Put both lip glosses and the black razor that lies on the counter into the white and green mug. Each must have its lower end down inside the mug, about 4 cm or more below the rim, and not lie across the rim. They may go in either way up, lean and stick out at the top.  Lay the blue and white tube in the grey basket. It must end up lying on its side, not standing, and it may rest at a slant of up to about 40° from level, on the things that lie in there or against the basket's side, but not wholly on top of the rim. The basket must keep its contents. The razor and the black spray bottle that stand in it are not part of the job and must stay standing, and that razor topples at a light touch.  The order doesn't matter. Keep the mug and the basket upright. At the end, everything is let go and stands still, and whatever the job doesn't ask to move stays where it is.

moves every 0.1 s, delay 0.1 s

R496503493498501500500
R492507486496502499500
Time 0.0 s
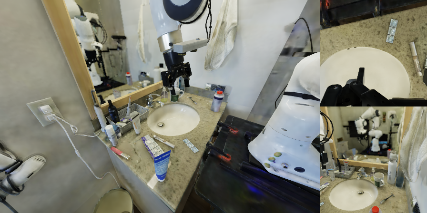C530 R522544362527596489424514436087e604433323

R480515466490506498500
R469523449485509497500
R459528435481511496500
R453532430479512495500
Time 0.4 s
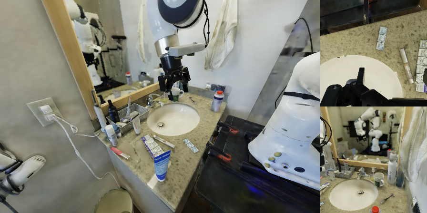C530 R517549350528593477421508440087e599434326

R450533428478513493500
R449534428478513493500
R449532429478513492500
R449531430479513492500
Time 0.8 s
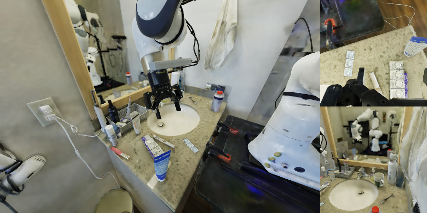C530 R505559328529584454415501448087e585438333

R461521452485509494500
R473512473491506496500
R483503490496504498500
R489496496498503499500
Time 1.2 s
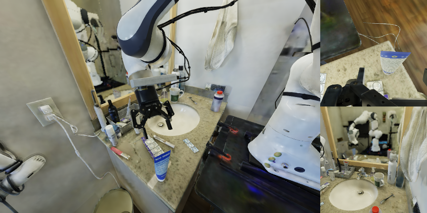C530 R498566317531576443412500453087e574443338

R492494497499503500500
R495494497
R497495497
R500497498
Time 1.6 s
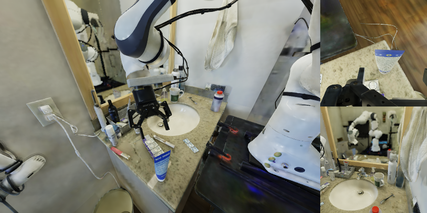C530 R496564316529576442411499455087e573444339

R501498498
R502498499
R502498499
R502499499
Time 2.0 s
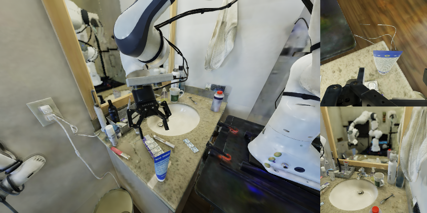C530 R496564316529576441410500456087e573444339

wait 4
R502505496
R504510491500499500500
R508521483
R512531477
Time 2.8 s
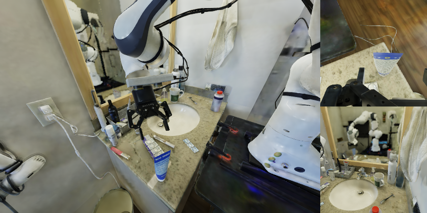C530 R497565314530575441411500455087e573444339

R512538475
R512540476
R509534482
R506528487
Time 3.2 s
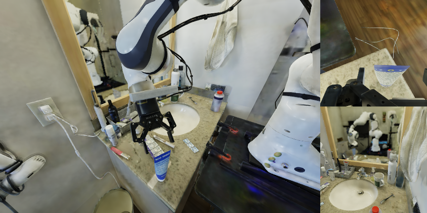C530 R501573306531575441411501455087e571445338

R503520493
R501516496
R499513498
R499511499
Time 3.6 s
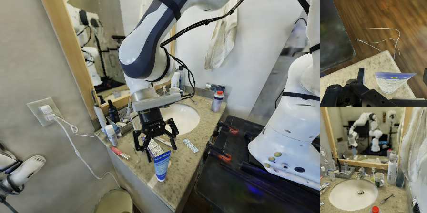C530 R502576304531575441411502455087e570445338

R499511499
R499510499
R499510499
R498510499
R499509499500499502460
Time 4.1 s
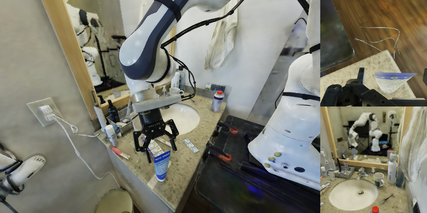C530 R502577304530575441411501455087e570446338

R499506500500499501460
R500503500500499501460
R499501501500499501460
R499499501500500500460
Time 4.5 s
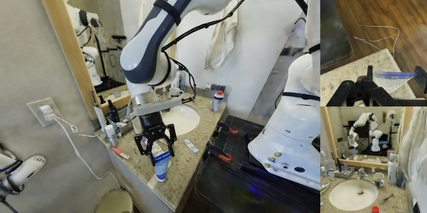C530 R502579304530575442411500454057e569446338

R500499501500500500460
R500500501500500500460
R500500501500500500460
R500500501500500500460
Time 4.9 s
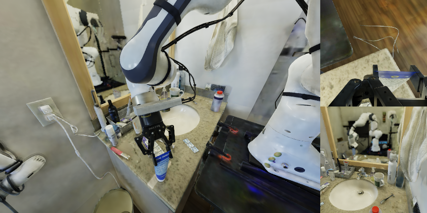C530 R501579304530576442411500454051e569446338

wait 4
R502490498
R503481496
R504469508499495506490
R504457519497490512490
R505453546496481521490
R506454568495474529490
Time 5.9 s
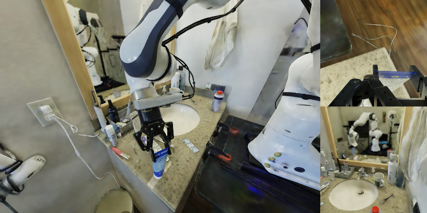C530 R499573308526577442416489447051e573443337

R507458585495469533490
R509463592497466535490
R509466593498464535490
R508467590500463535490
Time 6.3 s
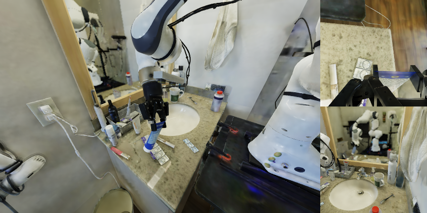C530 R498564334513582444445459427051e582440339

R506466589501462534490
R503465588503461534490
R502465589504460533490
R501465589505460533490
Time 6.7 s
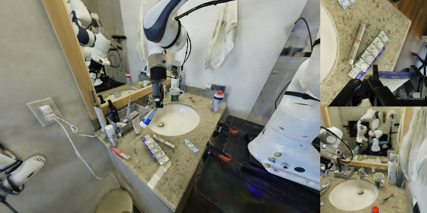C530 R498556361501586449494449414051e587438342

R500467588507460532490
R498469588508461531490
R492480580508463528490
R487490573508465525490
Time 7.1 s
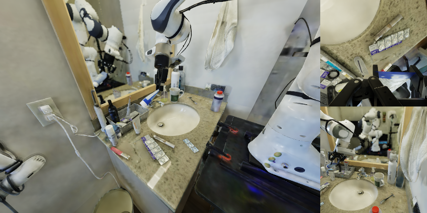C530 R497548386488588454542463417051e588439347

R479508561507470521490
R472520552506474518490
R462538539506480514490
R453549530505484512490
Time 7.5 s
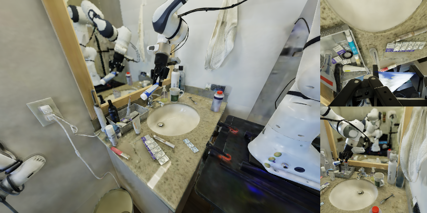C530 R491552402481588457568480430051e584445355

R450555518504489509490
R448557511503492507490
R457544507502494505490
R466531506502496503490
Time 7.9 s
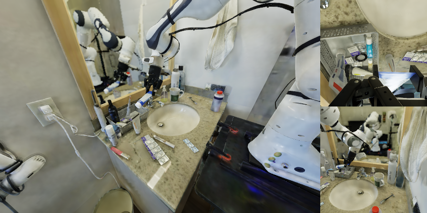C530 R479570404478588457576488436051e576453364

R478513507502497502490
R486501508
R492495508
R495494507
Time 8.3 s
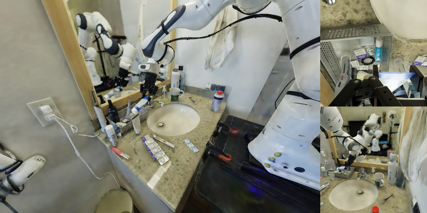C530 R475574405477587457577489437051e572458368

R496495505
R497496504
R497497503
R498498502
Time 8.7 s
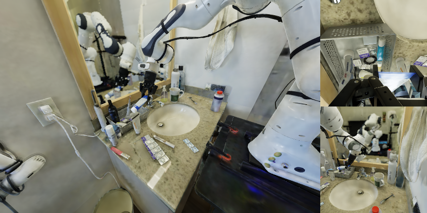C530 R474573406477588458577491437051e572458368

hold
hold
hold
R502499498
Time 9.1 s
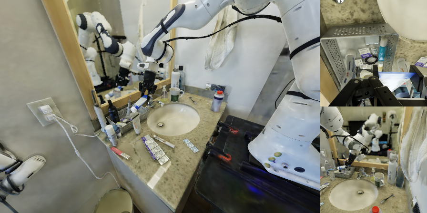C530 R473573407477588459578491438051e572458368

R502499498
R502498499
R501498499
hold
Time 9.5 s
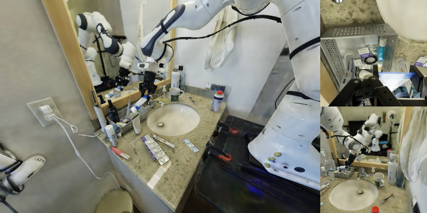C530 R473573406477588458578490438051e572459368

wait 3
R499504499
R497508499
R490519497
R484530496
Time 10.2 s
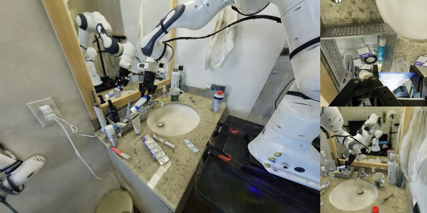C530 R473574405478588458578490438051e571460369

R480538495
R476542497
R478539497
R480533498
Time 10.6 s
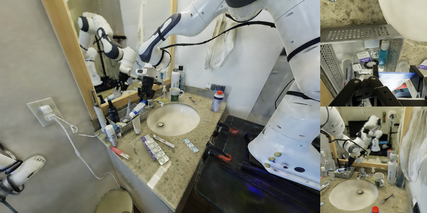C530 R470583403479587456578488438051e568464371

R484524500
R487516502
R490510503
R492507504
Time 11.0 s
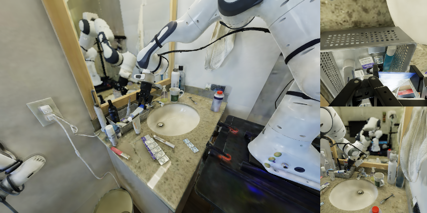C530 R467589402479587456578488438051e565468372

R493506503
R493506503
R494507502502501501514
R494507502502501501513
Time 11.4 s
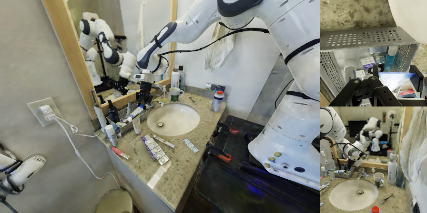C530 R467589402478587456578489438051e565469372

R495506502502501500513
R497505501501501500508
R499503501
R501502502
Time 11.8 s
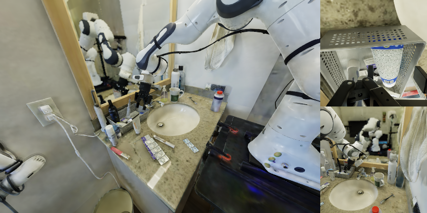C530 R465590402477588458577490437064e564469372

R502502502
R502501502
R502501501
hold
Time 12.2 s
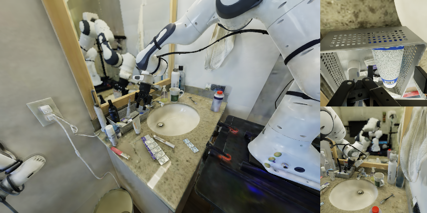C530 R465590403477588458577490437064e564469372

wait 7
R505495496
R511490491
R525478480
R539465469
R548455456501503499500
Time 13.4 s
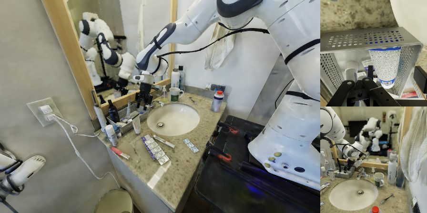C530 R468589400479588458577489437064e566465370

R554450447501507498500
R551454436503516494500
R547461429504524490500
R539470423505533486500
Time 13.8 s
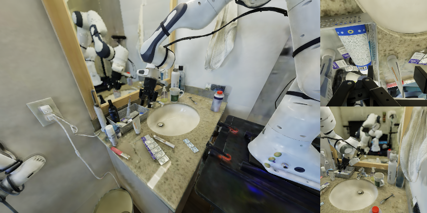C530 R478577387478589461569486429064e574451358

R533477419506540484500
R527482421507543485500
R525485425507544486500
R521490434508541488500
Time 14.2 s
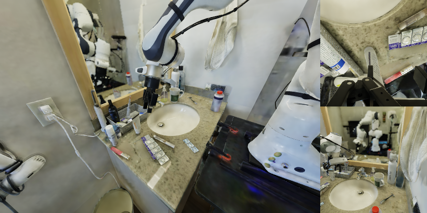C530 R481571363480594474532481407064e581441342

R516495442508539490500
R507502450508535492495
R500508454508533494495
R490516458508530496491
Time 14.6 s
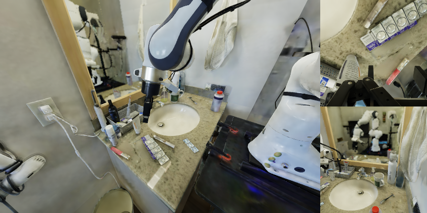C530 R482571346482598488494487401059e583438333

R482522460507528497494
R469534464506525498489
R458543468506523498492
R450548475505519499488
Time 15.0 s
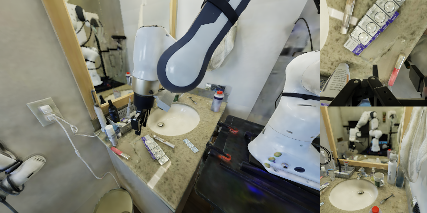C530 R476577334483599501467495406046e576441330

R447550479505516499494
R455542486504511499494
R464533492503508499500
R478520498502505499500
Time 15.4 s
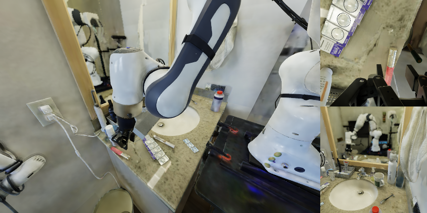C530 R463589327484599506455498411038e563449329

R488510502502503499500
R495504504
R499501503
R502501502
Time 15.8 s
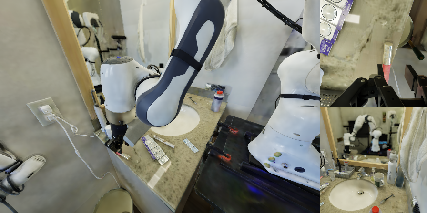C530 R459591327483598507452498412038e558453328

R503502502
R503502501
R502502501
hold
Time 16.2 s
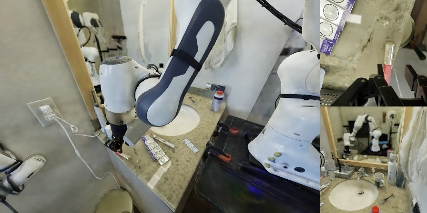C530 R460591327485598508452500412038e558453328

hold
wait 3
R501506499
R501512497
R501523497
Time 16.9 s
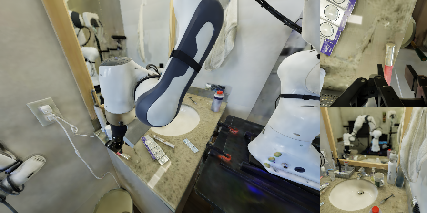C530 R460592327486599509452501412038e557454328

R499530496
R497531497
R495528498
R494521498499499503500
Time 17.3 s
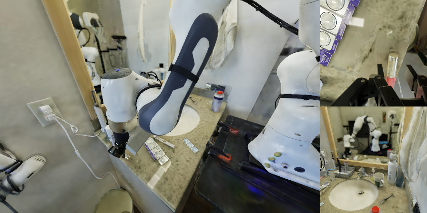C530 R462601327487599509452502412038e554457328

R493515499499499503500
R493509498499500503500
R494506498499500503500
R495503498499500503500
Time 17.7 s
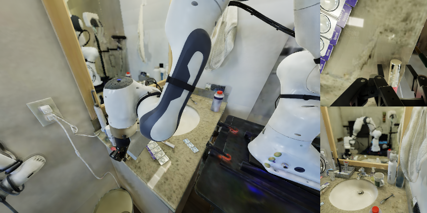C530 R461605327487599509452502412038e551460327

R496502498499500503500
R496501498499500503500
R496500498498500503500
R496500498498500503500
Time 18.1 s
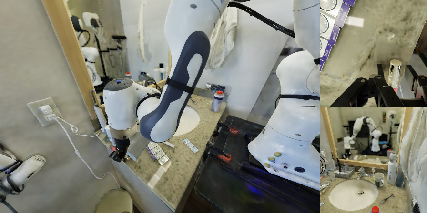C530 R461605327487599510452502412038e551460327

R497500498
R498501499
hold
hold
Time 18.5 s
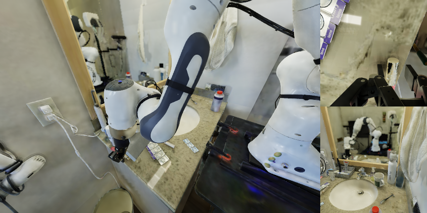C530 R459605326484598508452500412038e550460327

R502500500
R503499500
R503499500
R503499499
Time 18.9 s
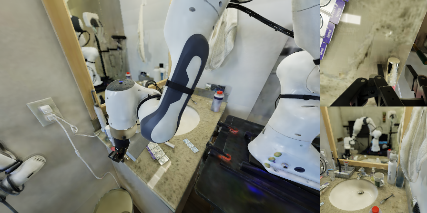C530 R460606327484598508452500412038e550461327

R502498499
R502498498
R501498498
R501498498500500499462
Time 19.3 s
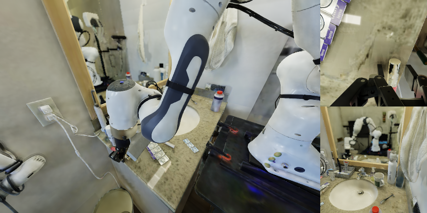C530 R460606327484598508452500412038e550461328

R501498499500500499462
R501498499500500499465
R501498500500500499475
R501498501500500499483
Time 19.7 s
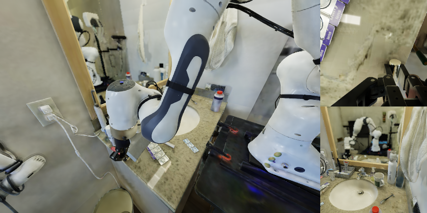C530 R460606326484598508452499412016e550461328

R501498501500500499484
R501498501500500499484
R502499500
R501499500
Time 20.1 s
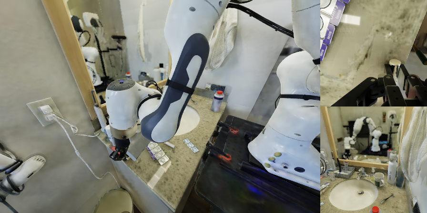C530 R460605326484598508452499412016e550460328

hold
hold
R504493498
R508487496
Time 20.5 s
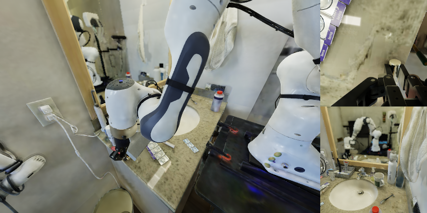C530 R460605326485599508452500412016e552459328

R520468490
R530451486
R539438488502498500490
R545430492503497500490
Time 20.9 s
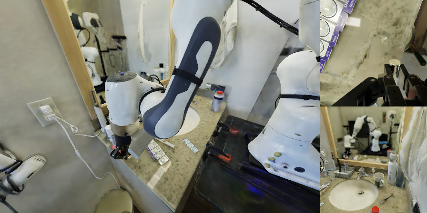C530 R465596323485599508453500412016e559453327

R547433510507492499490
R547438525510488497490
R545447548515482495490
R541453563518477494490
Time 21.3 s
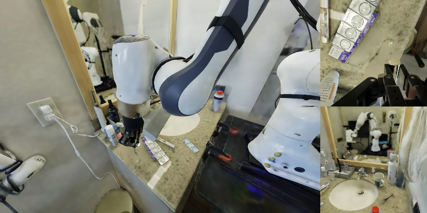C530 R477577327488598514462509408016e576441325

R537457574520474492490
R534459580521473491490
R531460581521473490490
R530460580521472489490
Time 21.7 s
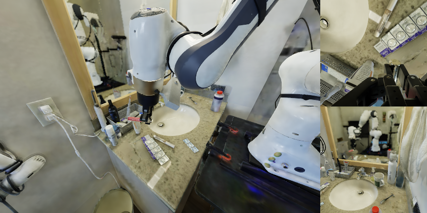C530 R488565349492595530489530405016e590436326

R529459579521472487490
R529459578521473486490
R528458578521473485490
R528458578520474484490
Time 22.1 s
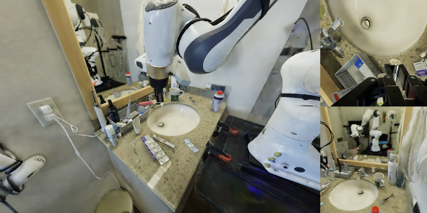C530 R498554373496588548520547414016e599433326

R527458578520474482490
R527459578519475481490
R526459577519476480490
R526460577519476479490
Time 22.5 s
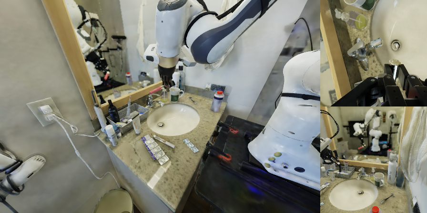C530 R508542396500578563550554433016e606432326

R524465577518477478490
R523470577517478478490
R521480576516480477490
R517487577515481477490
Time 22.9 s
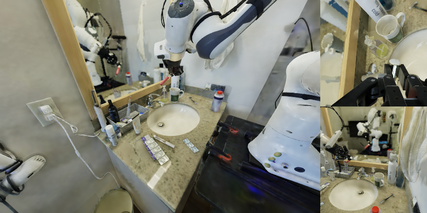C530 R519533419504565576575549454016e609432327

R512498578514481477490
R507509580512482477490
R503523582510483477490
R500534583509483477490
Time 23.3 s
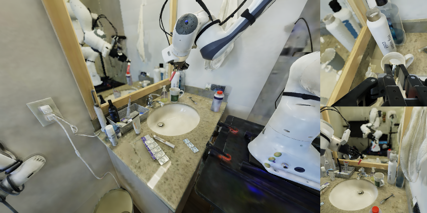C530 R528531441507552585590533473016e605433332

R497543583508484477490
R496550582507485477490
R493549573505487480490
R491546565504488483490
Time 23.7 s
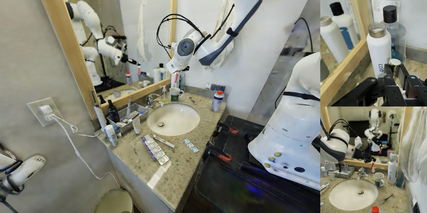C530 R533541462509542590598511485016e593437343

R487537549502490488490
R486529537501492492490
R485520524500493496490
R485513515499494498490
